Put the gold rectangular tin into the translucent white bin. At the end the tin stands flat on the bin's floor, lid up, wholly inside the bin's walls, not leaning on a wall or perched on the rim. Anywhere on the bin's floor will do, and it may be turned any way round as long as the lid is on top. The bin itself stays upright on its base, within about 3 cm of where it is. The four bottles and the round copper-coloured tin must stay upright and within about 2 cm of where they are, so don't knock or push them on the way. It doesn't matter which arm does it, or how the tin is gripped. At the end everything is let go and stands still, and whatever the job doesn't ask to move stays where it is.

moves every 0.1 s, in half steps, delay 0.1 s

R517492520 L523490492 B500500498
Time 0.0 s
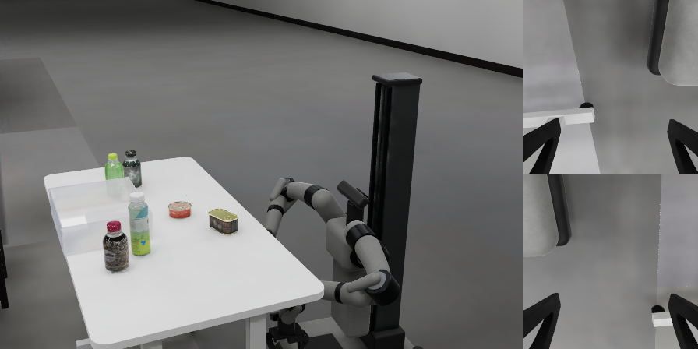C520 R488817760499600501404499474089e526729826 L517817672502600500595498530089e584729634

R537482536 L547484481
R559468570 L579468465
R574460587 L597456454
R578436602e680392520 L610432447498498501500e661390583
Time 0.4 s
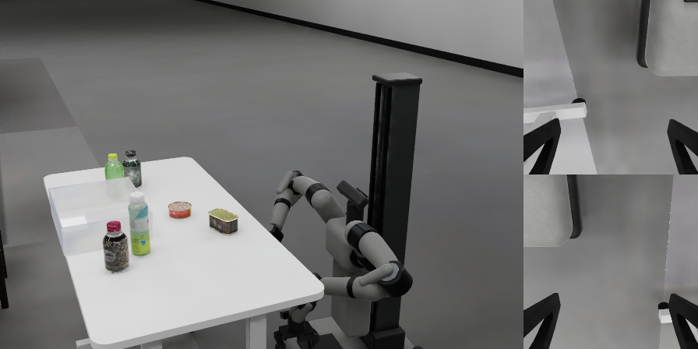C520 R496814768500600500404500472089e538722830 L529813669503600501596497528089e596721638

R574412603499502502500 L603408441496498505500
R554376593498500508500e756462497 L584378435495496509500e706468636
R542364596502506509500 L577368437493494508500
R532370562498502506500 L554374458496496507500
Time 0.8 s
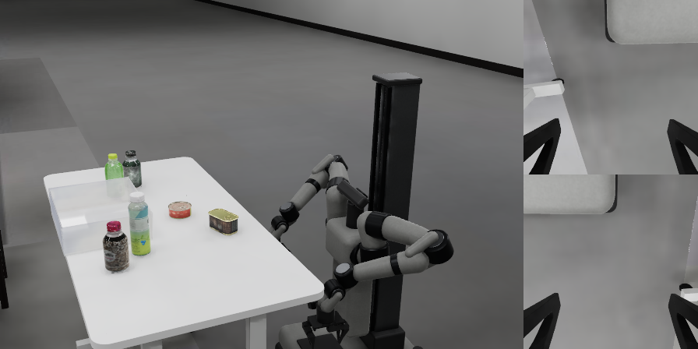C520 R511797787502600500404502471089e576708832 L550796661504600502596496527089e628709657

R523378549498504506500 L540382464496496507500
R514406523 L522406482
R511428514 L516430488
R507464504 L507466498
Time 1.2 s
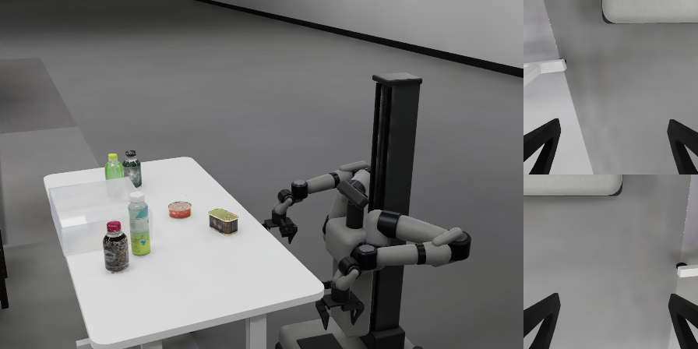C520 R515775796499600501404500472089e601715828 L557775655501600499596499528089e646715672

R504490499e503514503 L502486499e508514502
R504500495e499512504 Le504512499
R503500497
hold
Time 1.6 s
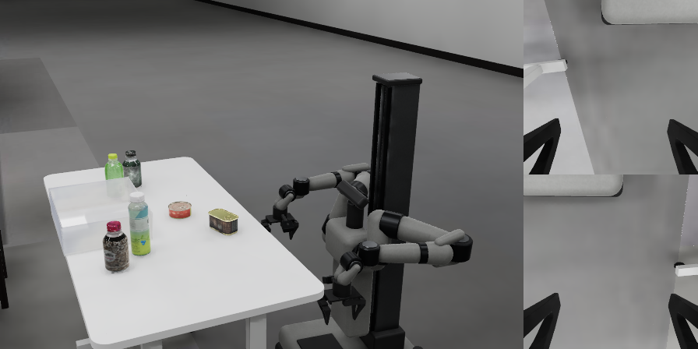C520 R516772796499600500404499471089e603717828 L558772655501600499596499527089e648717673

hold
hold
R501488498e498486501 L501486498e500486500
R501474498e498472501 L500472500e500472500
R500464500e498462501 L502468501e502464501
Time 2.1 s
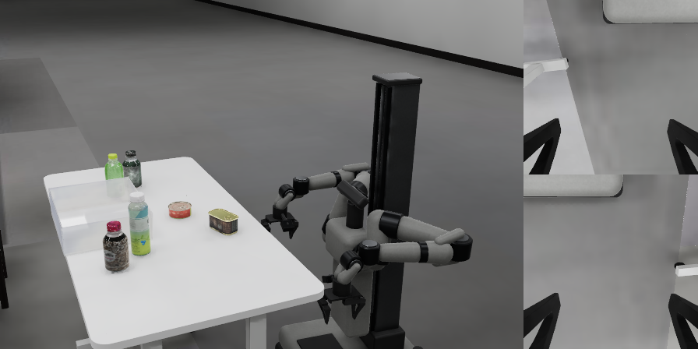C520 R515771796499600500404499472089e602716828 L557770654500600499596500528089e647716673

R505460497e499456502 L503462505e502458499
R502456499e499454504 L501458502e502456499
R506460495e498452506 L503460505e503452497
R499452498e496452505 L501450498e503452497
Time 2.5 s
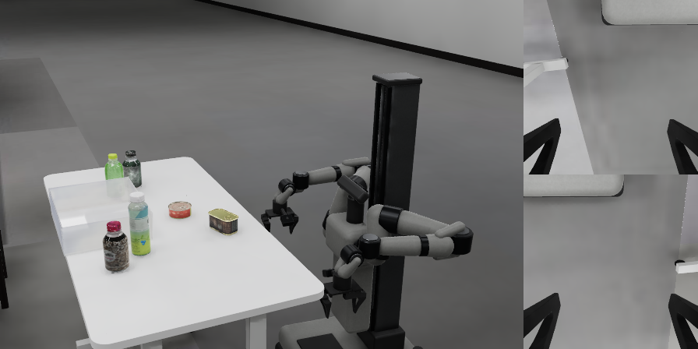C520 R516765797500600500404500473089e602710828 L558765655501600501596499528089e647710673

R497448497e497452503 L499448496e501452498
R498454499e497454503 L500458500e501454498
R503458497e499452504 L502460507e501454496
R499450498e499452504 L499448498e501452496
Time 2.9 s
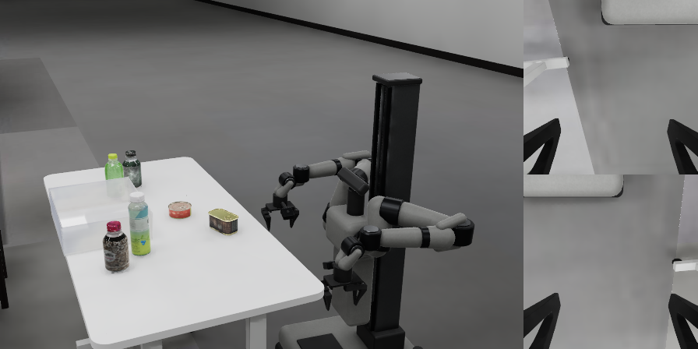C520 R516758796500600500404500472089e602703828 L558758655501600500596499528089e648703673

R500454500e499454504 L500456500e501454496
R506460495e499454504 L503462505e501454496
R498450499e499452504 L499450498e501452496
R500454500e496452505 L500456500e501454496
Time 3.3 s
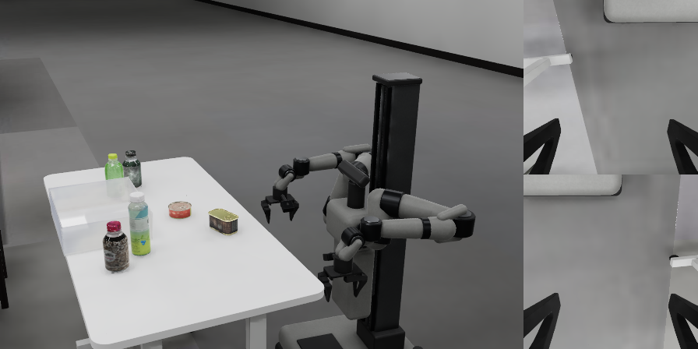C520 R515750797499600500404499472089e602696828 L557750654500600499596500529089e647696673

R503458497e498452506 L502460507e503454497
R499450498e496450505 L498448499e501452496
R501454498e498452506 L500456500e501452496
R506458495e498452506 L502460507e501450496
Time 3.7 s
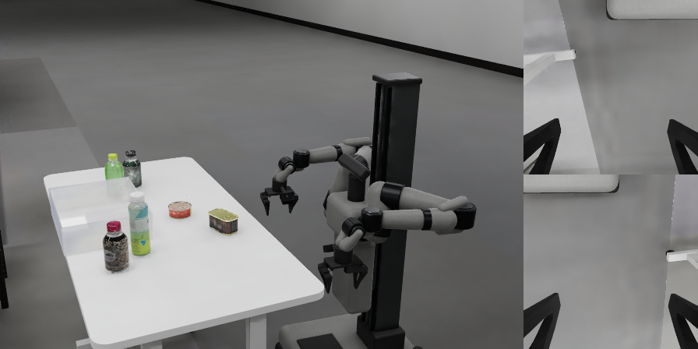C520 R515743797499600500404499473089e602689828 L557743654500600499596500529089e647689673

R499452498e498450506 L500452500e501450496
R499450498e497450503 L497448497e501452496
R500456500e496454505 L500456500e501454496
R503458497e498454506 L503460505e501452496
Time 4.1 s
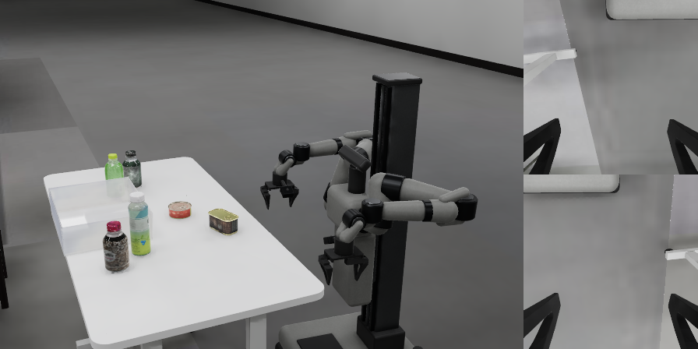C520 R516737797500600500404500472089e602682828 L558737654501600500596499528089e647682673

R497448497e496450505 L499450498e501452496
R498452499e496452505 L500456500e501452496
R504458495e498452506 L503460505e501450496
R499450498e498452506 L499452498e501452496
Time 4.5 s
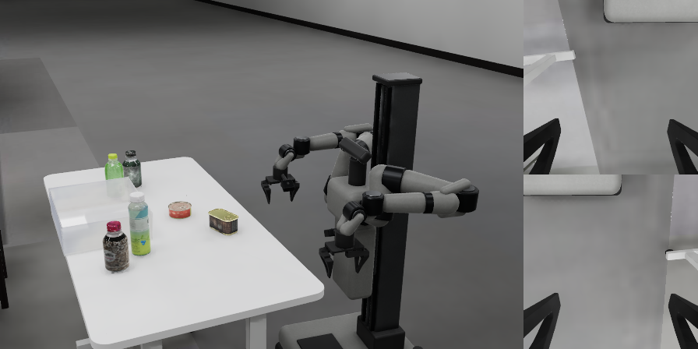C520 R516730796500600500404500472089e602675828 L558730655501600501596499528089e648675673

R498450499e497450503 L497448497e501452496
R500456500e499454504 L500456500e501454496
R503458497e499454504 L501460504e501454496
R499450498e499452504 L497450497e501452498
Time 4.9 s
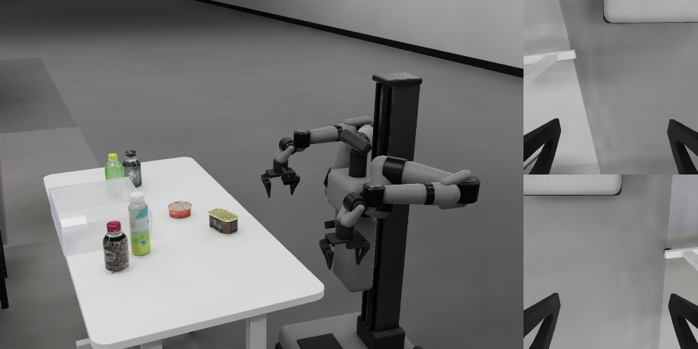C520 R516723796500600500404500472089e602668828 L558723655501600500596499528089e648668673

R498454499e499454504 L500456500e501454496
R505460497e499452504 L503460505e503454497
R498448499e499452504 L499450498e503452497
R498454499e498452506 L500456500e501454496
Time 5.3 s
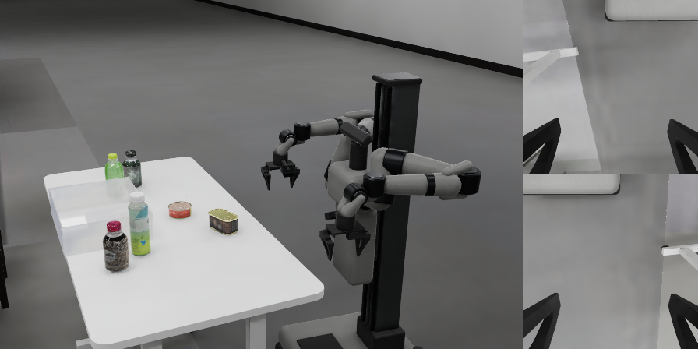C520 R515715797499600500404499472089e602661828 L557715654501600499596500529089e647661673

R504458495e496452505 L500460506e502452494
R499450498e496450505 L496448499e501452496
R500454500e498452506 L500456500e501452496
R506460495e498450506 L502460507e501452496
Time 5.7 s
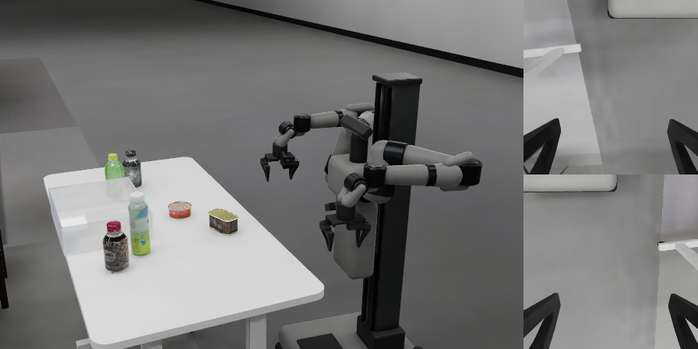C520 R515708797499600500404499472089e602654828 L558708654501600499596500529089e647654673

R499452498e496450505 L498450499e501452496
R497448497e497450503 L497448497e501452496
R498454499e496454505 L500458500e501454496
R503458497e498454506 L503460505e503454497
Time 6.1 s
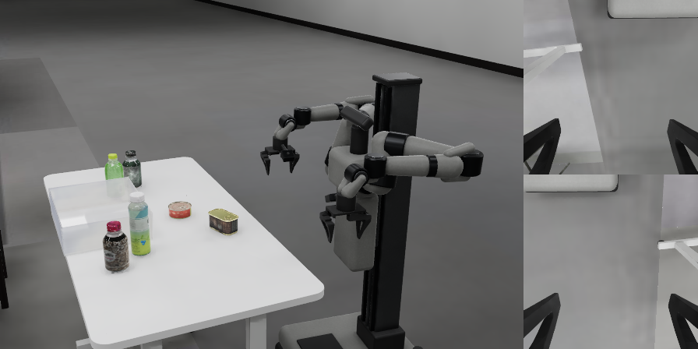C520 R515702797499600501404499472089e602648828 L557702654500600499596500528089e647648673

R499450498e499452504 L499448498e501452498
R498454499e496452505 L500456500e501452496
R504458495e496452505 L502462507e501452496
R499450498e498450506 L499452498e501452496
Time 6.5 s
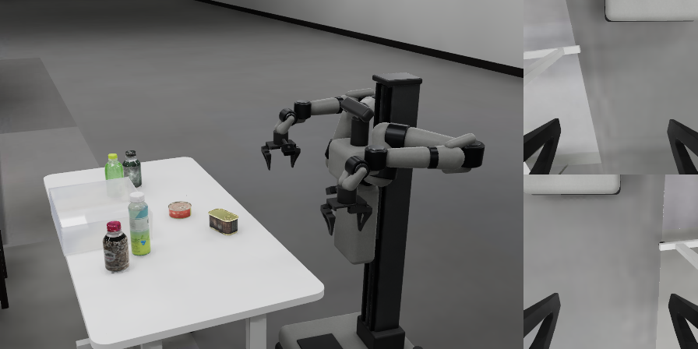C520 R516695797500600500404500472089e602640828 L558695655501600500596499528089e648640673

R498454499e496452505 L500456500e501452496
R504458495e496450505 L503460505e501450496
R499452498e498450506 L501452498e501450496
R499448498e497450503 L497448497e501452496
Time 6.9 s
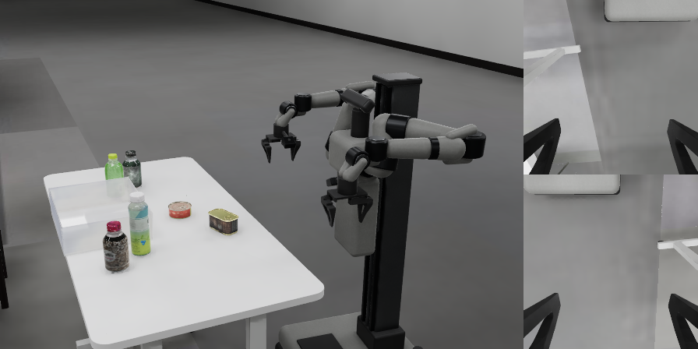C520 R516688796500600500404500472089e602633828 L558688655501600500596499528089e648633673

R498454499e499454504 L500456500e501454496
R503458497e498454506 L501460504e501454496
R499450498e499452504 L497448497e501452496
R498454499e496452505 L500458500e501454496
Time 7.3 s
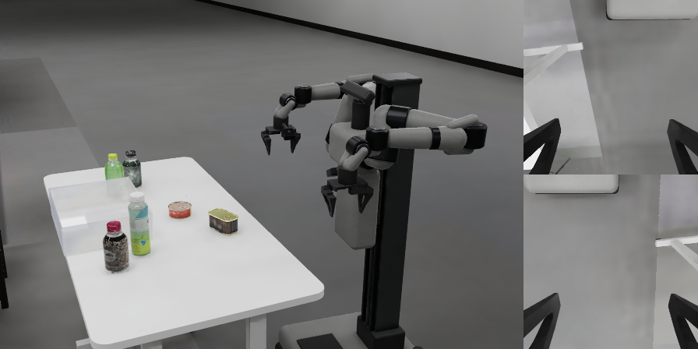C520 R515680797499600500404499472089e602626828 L557680654501600499596500529089e648626673

R504458495e498452506 L500460506e501452496
R499450498e498452506 L498450499e501452496
R498466499e498464506 L500468500e501464496
R503486497e496476505 L503486505e501478496
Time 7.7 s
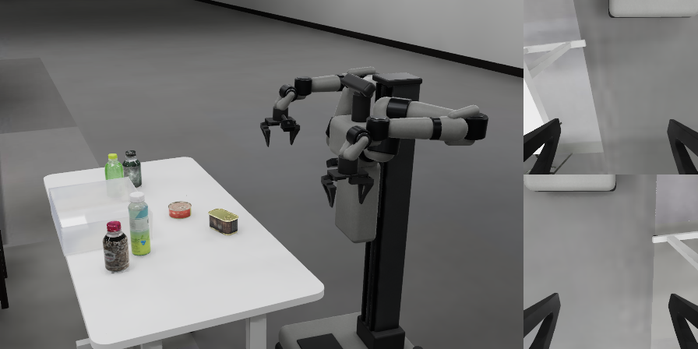C520 R515673797499600500404499473089e602620828 L557673654500600499596500529089e647620673

R501492496e498488506 L499492502e501488496
R501496496e498492506 Le502492494
R501496496e498494506 Le502494494
R501496498e498494506 Le501494496
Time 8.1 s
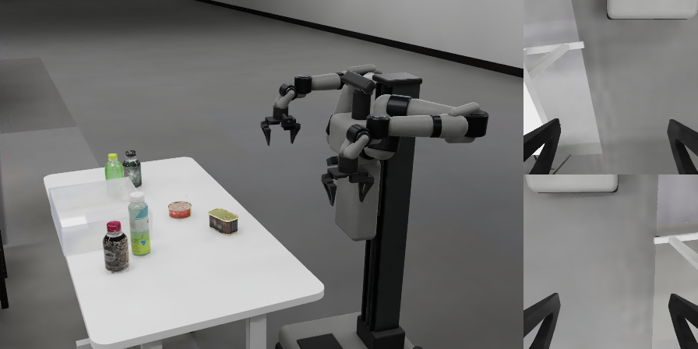C520 R516672797500600500404500472089e602618828 L558673654501600500596499529089e647618673

R501496498
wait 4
B505498500
B509496500
B514494500
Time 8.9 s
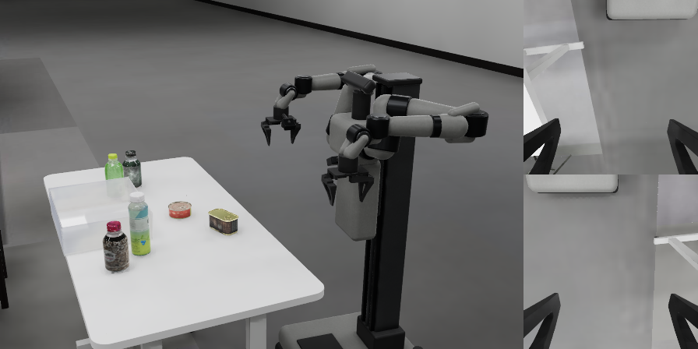C520 R516672797500600500404500472089e602618828 L557673655501600500596499528089e647618674

B517493500
B518492500
B518492500
B518492500
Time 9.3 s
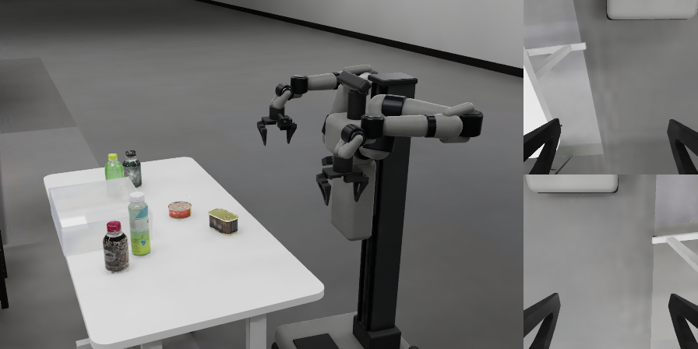C520 R511672797500600500404500472089e598618828 L553673655501600500596499528089e643618674

B518492500
B518492500
B518492500
B518492500
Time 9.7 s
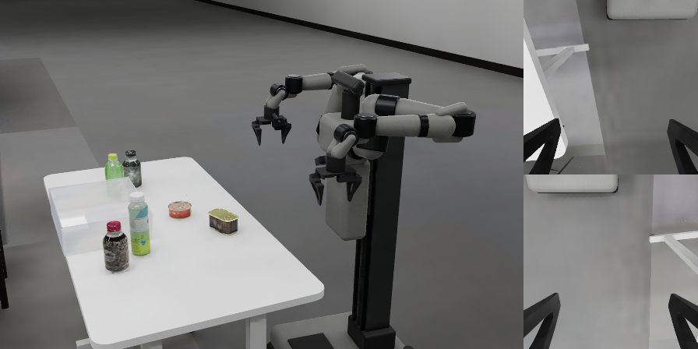C520 R506672797500600500404500472089e593618829 L548673656501600500596499528089e638618674

B518492500
B518492500
B518492500
B518492500
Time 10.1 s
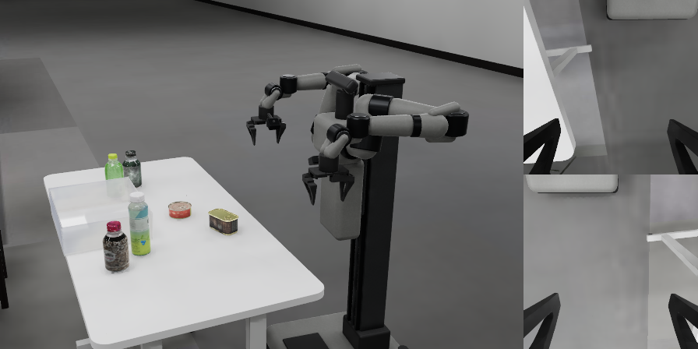C520 R502672798500600500404500472089e588618829 L543673656501600500596499528089e633618675

B518492500
B518492500
B518492500
B518492500
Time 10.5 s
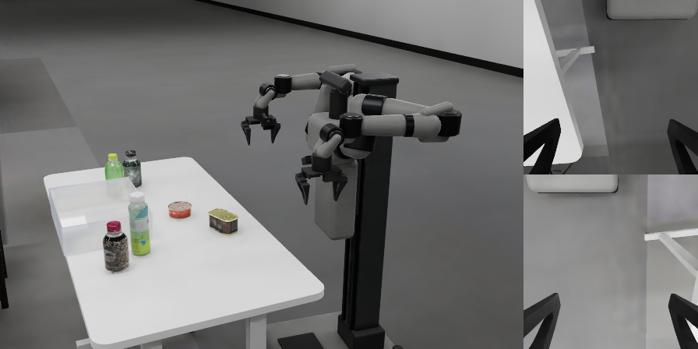C520 R497672798500600500404500472089e583618830 L538673657501600500596499528089e628618675

B518492500
B518492500
B518492500
B518492500
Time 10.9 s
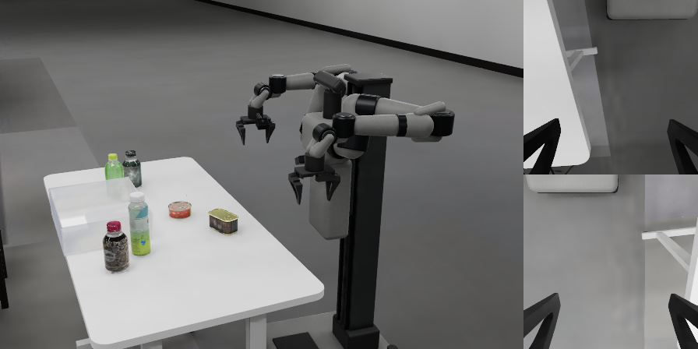C520 R492672799500600500404500472089e578618830 L534673657501600500596499528089e623618676

B518492500
B518492500
B518492500
B518492500
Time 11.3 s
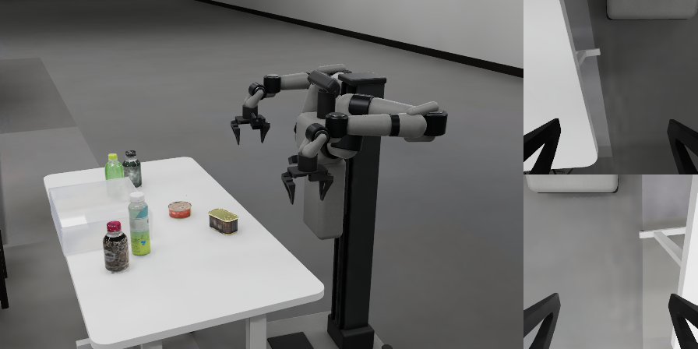C520 R487672800500600500404500472089e574618831 L529673658501600500596499528089e619618677

B518492500
B518492500
B518492500
B518493500
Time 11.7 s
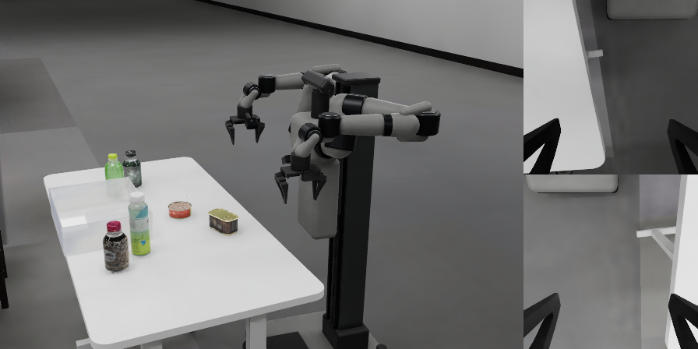C520 R482672800500600500404500472089e569618831 L524673658501600500596499528089e614618677

B518493500
B518492500
B518492500
B518492500
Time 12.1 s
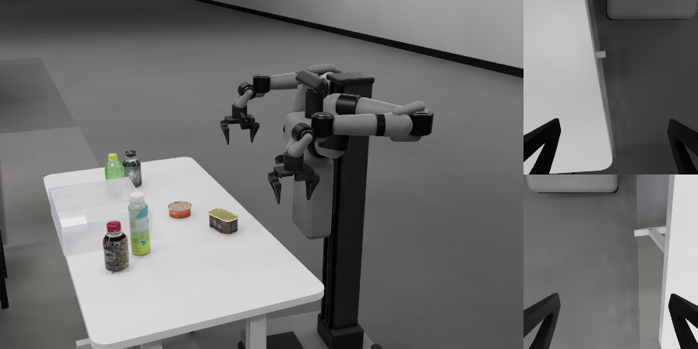C520 R477672800500600500404500472089e564618832 L519673659501600500596499528089e609618677

B518492500
B518492500
B518492500
B518492500
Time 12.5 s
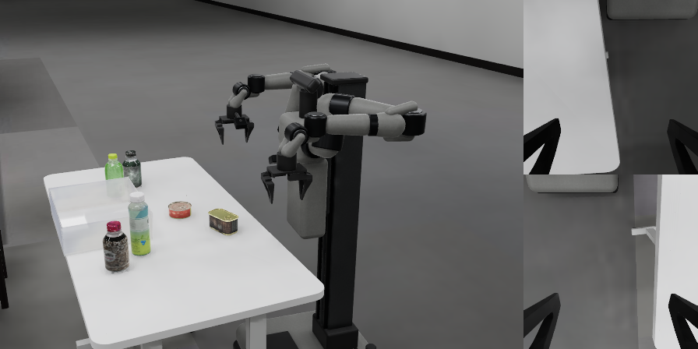C520 R472672801499600500404499472089e559618832 L514673659501600500596499528089e604618678

B518492500
B518492500
B518492500
B518492500
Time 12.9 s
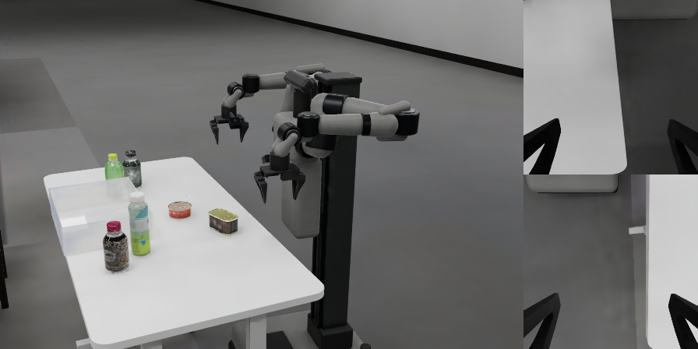C520 R467672801499600500404499472089e554618833 L509673660501600500596499528089e599618678

B518492500
B518492500
B518492500
B518492500
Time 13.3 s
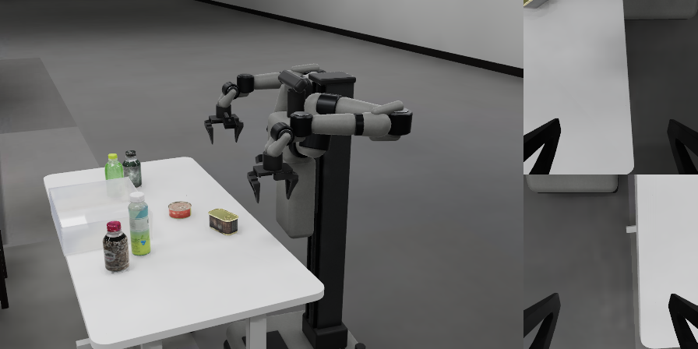C520 R462672802499600500404499472089e549618833 L504673660501600500596499528089e594618679

B518492500
B518492500
B518492500
B518492500
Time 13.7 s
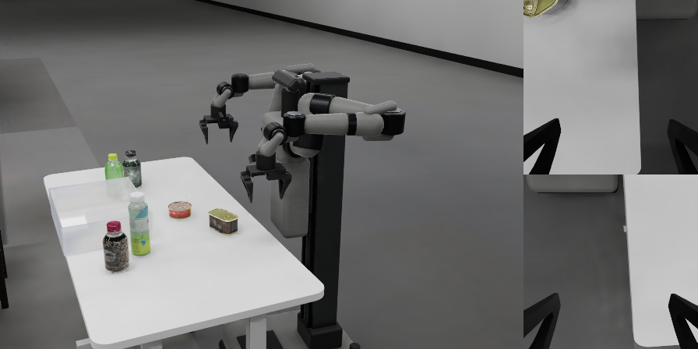C520 R457672803499600500404499472089e544618834 L499673661501600500596499528089e589618680

B518492500
B518492500
B514494500
B509496500
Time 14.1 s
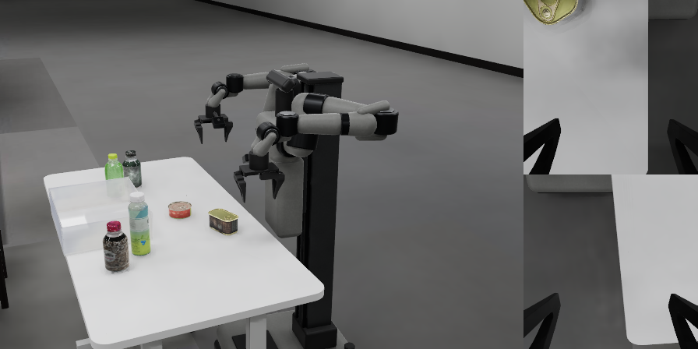C520 R452672803499600500404499472089e540618834 L494673661501600500596499528089e584618680

B505498500
hold
hold
hold
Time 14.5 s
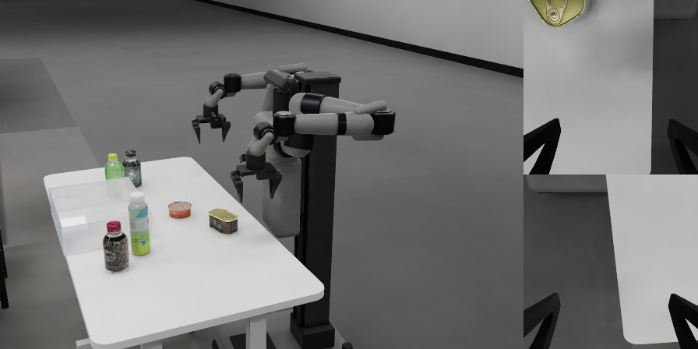C520 R451672803499600500404499472089e538618835 L493673661501600500596499528089e582618679

L483506514500490500500
L464516529500482500500
L435526550500474500500
L415530560497468503500
L409540575498468499500
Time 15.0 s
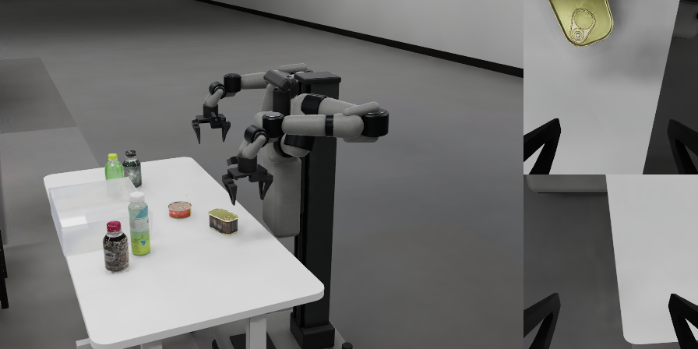C520 R451672803499600500404499472089e538618835 L484677668500600502589500546089e572616670

L410542578497468497500
L427538562497474495500
L448538549500480494500
L476522524502486494500e426486495
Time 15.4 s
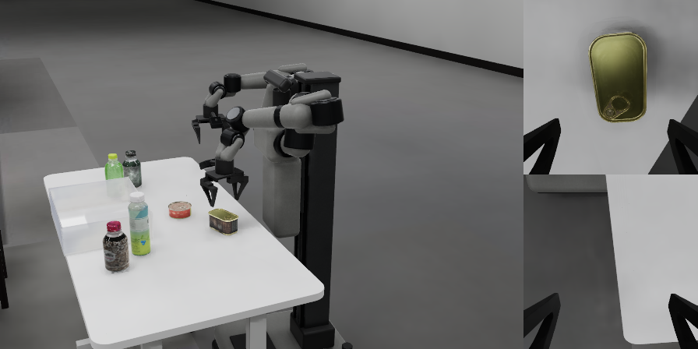C520 R451672803499600500404499472089e538618835 L468684682499600501577501564089e540605655

L490506505e476484510
L497492497
L492488498
L496494499
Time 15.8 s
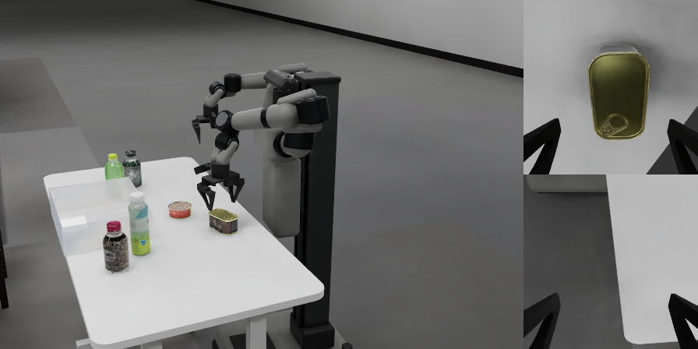C520 R451672803499600500404499473089e538618834 L466687683502600501574498567089e531604654

L496494499
L496496499
L496496499
L498496499
